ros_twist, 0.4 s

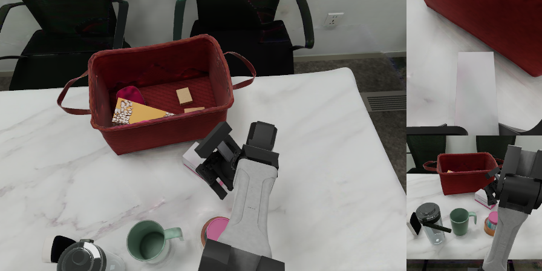R 408 -55 52, 37 49 -79, 78 -63 -2, 72. Camera 148 -12 765, 47 1 -88, 0 -100 -1

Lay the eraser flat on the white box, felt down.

twist: {linear: {x: -0.031, y: 0.101, z: 0.118}, angular: {x: -0.09, y: 0.10, z: 0.15}}
gripper: {position: 0.071}
